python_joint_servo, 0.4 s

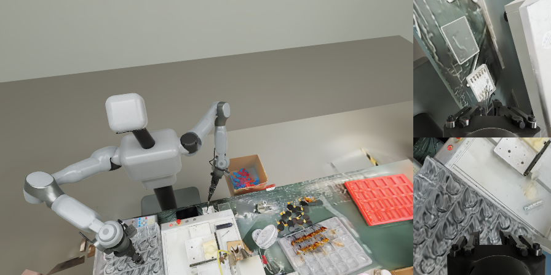R joints 67 49 -94 101 31 -12 -69, 482 -114 362, 13 15 -98, 77 61 20, 38. L joints 151 -47 -60 -121 -117 22 3, 131 301 80, 54 -41 -74, 66 -34 67, 16. Camera 775 141 1547, -63 14 -77, 22 98 0
right.servo_j([1.171, 0.849, -1.632, 1.758, 0.542, -0.206, -1.208])
right.gripper.move(0.038)
left.servo_j([2.627, -0.825, -1.039, -2.119, -2.043, 0.384, 0.044])
left.gripper.move(0.016)

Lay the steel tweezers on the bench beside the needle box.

right.gripper.move(0.040)
left.servo_j([2.627, -0.826, -1.039, -2.122, -2.043, 0.382, 0.041])
left.gripper.move(0.003)
